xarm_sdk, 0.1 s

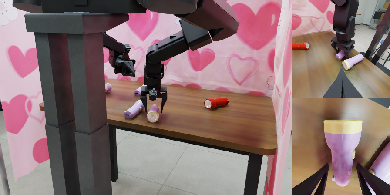R 316 -30 23, 1 0 -100, -35 94 0, 59. L 415 112 138, -52 -81 -26, -84 54 2, 0. Camera -569 -399 377, 87 40 -30, 42 -91 0
right.set_servo_cartesian([315.8, -30.1, 23.3, -179.8, 0.4, -159.8])
right.set_gripper_position(498)
left.set_servo_cartesian([414.5, 111.9, 137.8, 176.3, -74.7, -118.9])
left.set_gripper_position(0)

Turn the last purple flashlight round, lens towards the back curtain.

right.set_servo_cartesian([318.6, -29.5, 20.2, -179.6, 0.6, -160.0])
right.set_gripper_position(166)
left.set_servo_cartesian([414.6, 111.9, 137.9, 176.5, -74.6, -119.1])
